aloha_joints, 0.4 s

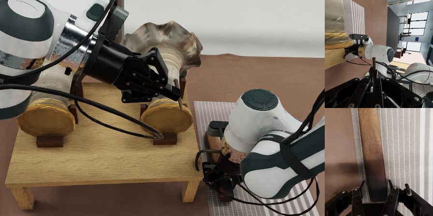R joints 3 21 22 -139 -24 159 51, 423 -295 15, 1 -1 -100, -7 -100 1, 57. L joints -42 17 -5 -102 -81 134 13, 423 -118 374, -15 -90 -42, 2 -42 91, 6. Camera -13 -26 812, 67 -11 -74, -7 -99 9
[-0.734, 0.302, -0.091, -1.787, -1.412, 2.343, 0.231, 0.07, 0.048, 0.372, 0.385, -2.428, -0.421, 2.769, 0.885, 0.64]

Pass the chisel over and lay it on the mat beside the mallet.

[-0.734, 0.302, -0.091, -1.787, -1.412, 2.343, 0.233, 0.00, -0.136, 0.093, 0.601, -2.489, -0.046, 2.611, 0.590, 0.64]
